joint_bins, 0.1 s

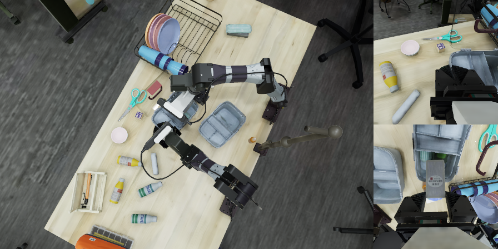R joints 29 122 125 -87 5 -52, 379 -54 164, 13 -3 -99, 98 -14 13, 56. L joints -12 97 44 22 5 2, 460 133 93, 82 -26 -51, -30 -96 0, 4. Camera 239 257 1244, 9 -16 -98, -90 -45 -1

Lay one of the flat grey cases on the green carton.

126 127 122 137 120 134 42 128 128 128 128 128 128 0
